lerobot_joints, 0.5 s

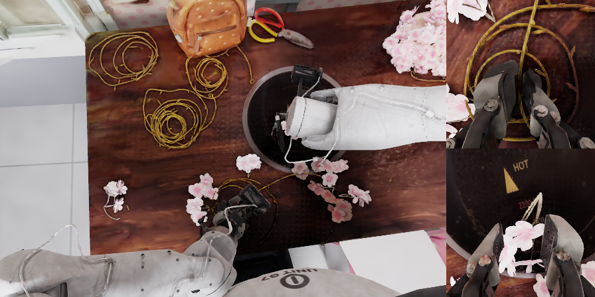R joints 17 -69 -49 -96 96 45 -19, 429 -161 64, 28 -12 -95, -36 -93 1, 39. L joints 42 -53 18 -117 60 44 -37, 236 22 25, 49 -40 -77, -79 -57 -20, 4. Camera 227 73 930, 18 -3 -98, -16 -99 0
{"right_j1.pos": 17.1, "right_j2.pos": -68.6, "right_j3.pos": -49.4, "right_j4.pos": -95.6, "right_j5.pos": 96.3, "right_j6.pos": 45.1, "right_j7.pos": -18.7, "right_grip.pos": 33, "left_j1.pos": 41.7, "left_j2.pos": -53.0, "left_j3.pos": 18.5, "left_j4.pos": -116.7, "left_j5.pos": 60.2, "left_j6.pos": 43.9, "left_j7.pos": -37.4, "left_grip.pos": 3}

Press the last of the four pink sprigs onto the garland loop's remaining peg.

{"right_j1.pos": 30.3, "right_j2.pos": -68.4, "right_j3.pos": -62.1, "right_j4.pos": -114.5, "right_j5.pos": 73.0, "right_j6.pos": 34.2, "right_j7.pos": -8.1, "right_grip.pos": 0, "left_j1.pos": 41.7, "left_j2.pos": -53.0, "left_j3.pos": 18.5, "left_j4.pos": -116.7, "left_j5.pos": 60.2, "left_j6.pos": 43.9, "left_j7.pos": -37.4, "left_grip.pos": 0}
